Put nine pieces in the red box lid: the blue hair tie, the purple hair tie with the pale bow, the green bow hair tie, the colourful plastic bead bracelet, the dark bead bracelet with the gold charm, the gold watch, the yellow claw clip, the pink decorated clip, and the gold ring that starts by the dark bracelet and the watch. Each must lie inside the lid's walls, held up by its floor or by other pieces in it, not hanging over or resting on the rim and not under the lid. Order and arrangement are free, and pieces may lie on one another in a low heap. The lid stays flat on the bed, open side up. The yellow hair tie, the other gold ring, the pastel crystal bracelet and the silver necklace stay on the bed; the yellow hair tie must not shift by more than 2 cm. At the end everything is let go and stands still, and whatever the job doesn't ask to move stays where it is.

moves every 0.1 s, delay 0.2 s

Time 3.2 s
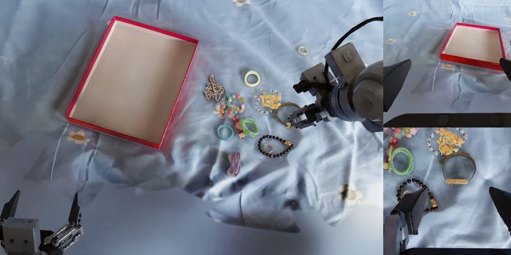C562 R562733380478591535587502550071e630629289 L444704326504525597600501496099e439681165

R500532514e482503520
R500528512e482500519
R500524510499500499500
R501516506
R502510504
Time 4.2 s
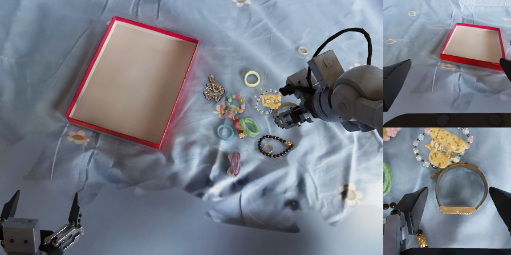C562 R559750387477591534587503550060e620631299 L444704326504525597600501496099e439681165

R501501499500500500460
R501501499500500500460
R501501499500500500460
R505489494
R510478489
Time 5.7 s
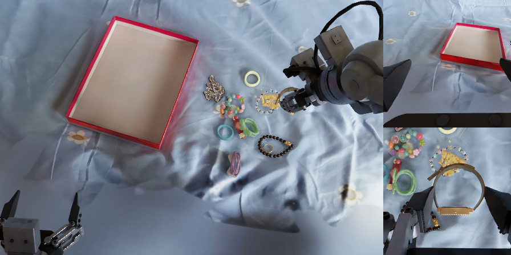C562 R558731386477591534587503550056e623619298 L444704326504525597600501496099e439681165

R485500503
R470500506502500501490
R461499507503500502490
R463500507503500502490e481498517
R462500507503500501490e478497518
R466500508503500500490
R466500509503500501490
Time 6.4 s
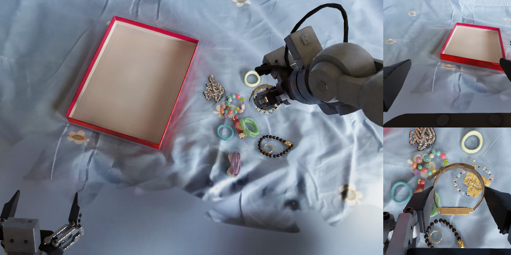C562 R540732388476589538587503549056e616620304 L444704326504525597600501496099e439681165

R465500509503501502490
R464500509503501502490
R464500508e475502514
R464500509503500501490e474502514
R466499511504501501490
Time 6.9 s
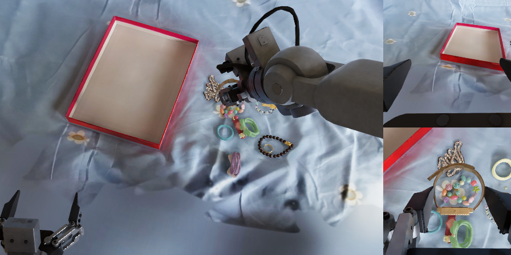C562 R524732391474587541587503549056e606623310 L444704326504525597600501496099e439681165

R467501509503501501490
R464500508502501502490
R464499509503501502490
R465499510503501501490
R465500509503501501490
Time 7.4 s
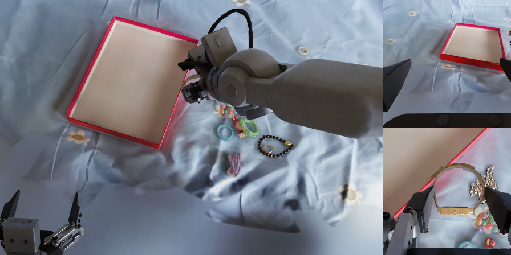C562 R506732395473585546588502548056e593625316 L444704326504525597600501496099e439681165

R465499510503501502490
R465500510503501502490
R466500510503501502490
R465500509503501502490
R466502510503501501490
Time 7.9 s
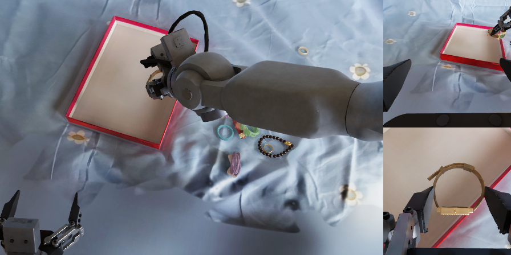C562 R485733398471581550588502548056e577631319 L444704326504525597600501496099e439681165

R465503510e469519498
R467503510503501501490e470521496
R473514509502502502490
R478525507502502502490
R486524506
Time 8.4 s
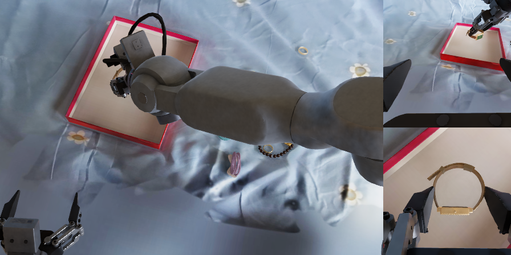C562 R468735401470579554588501548056e562638318 L444704326504525597600501496099e439681165

R495520505
R499515506e491517493
R501511504e496515494
R499508500
R499501501501500501515
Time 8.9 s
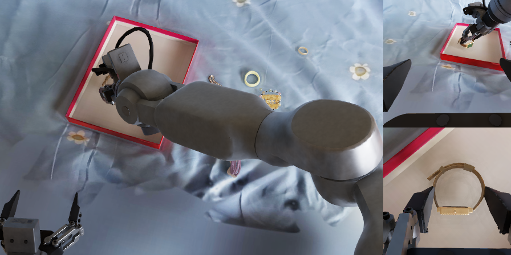C562 R464745403470578555588501547056e553645315 L444704326504525597600501496099e439681165

R500500501501500500515
R500500500500500500513
hold
hold
hold
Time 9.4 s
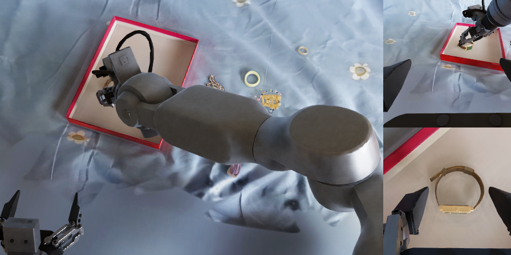C562 R463745403470578555588501547070e555646315 L444704326504525597600501496099e439681165

hold
R504482495
R507464489
R509459489500499501460
R510465487500498501460e535489503
R517475490500499500462e533494500
R518478493500499501481
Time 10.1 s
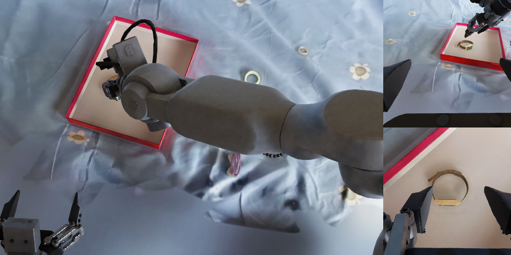C562 R469733400471578555589501546041e564642317 L444704326504525597600501496099e439681165

R509487495500499501493
R502495498
R496499497
R498499498
R498500498
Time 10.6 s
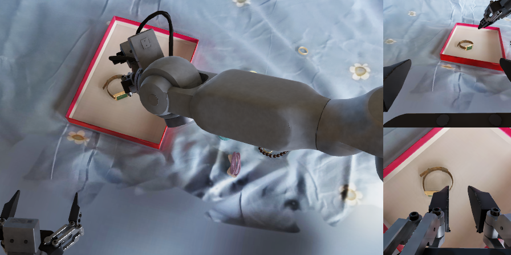C562 R475727399470578555589501546023e573640317 L444704326504525597600501496099e439681165

R498500498
hold
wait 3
R512501501499504500500e507500499
R545503500496514501500e524498496
R586507494492526501500e545495492
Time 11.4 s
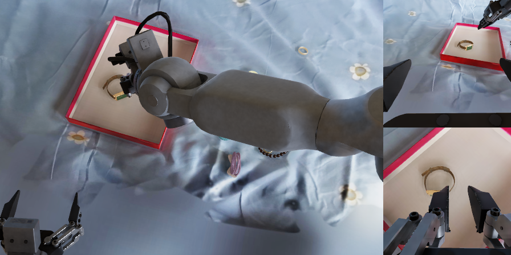C562 R475727398470578555589502546023e575639317 L444704326504525597600501496099e439681165

R612511481488532499500e558493486
R611510463485532497500e558491482
R592507455485527497500e549491482
R556502465490516498500e532493486
R521499486497506500500e514497494
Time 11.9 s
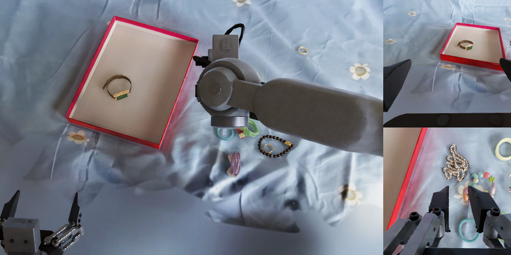C562 R526733386501590544600502492023e596637312 L444704326504525597600501496099e439681165

R502498497
hold
R501499501
R501499502
R501499502
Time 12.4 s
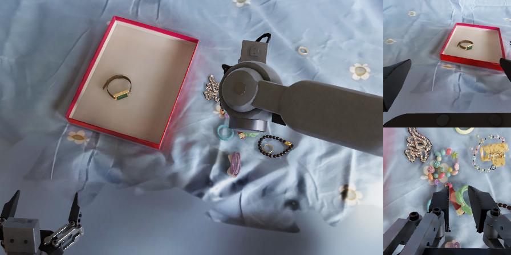C562 R531733382504591541599502487023e602636309 L444704326504525597600501496099e439681165

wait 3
R502512509500503500500
R503524518500506500500
R504520512500505499500
R505521512500505499500
R504528515500506500500
R504522509499505500500
R506517507499504499500
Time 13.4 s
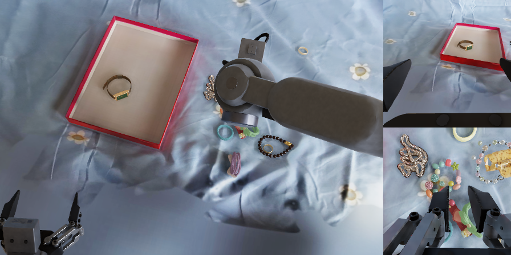C562 R531743390506591541598503478023e596640311 L444704326504525597600501496099e439681165

R504518509500503499500
R502517505
R504512503
R502506502
R501504500
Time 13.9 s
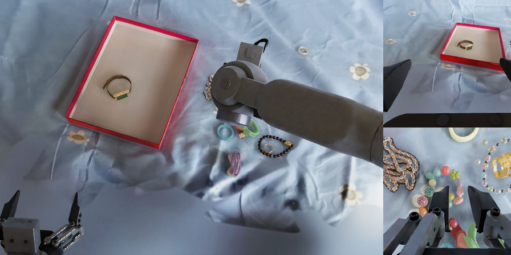C562 R533750393509591540596502474023e591644311 L444704326504525597600501496099e439681165

R500503499500500500477
R500503498500500500477
R500502498500500500487
R500502499499500500492
R500502499499500500492
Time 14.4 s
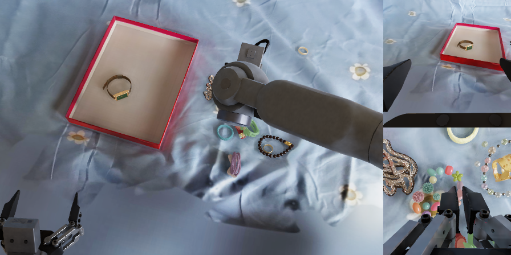C562 R534751394509591540596502473009e590645311 L444704326504525597600501496099e439681165

R500501499500500500492
R500488498
R500475498
R490458504
R480449507
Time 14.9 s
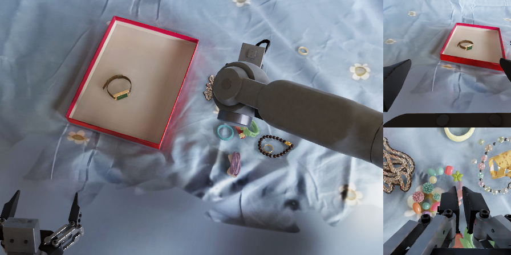C562 R535748392510591540596501473009e591643312 L444704326504525597600501496099e439681165

R476460508
R478474507
R488489503
R497494503
R501497502
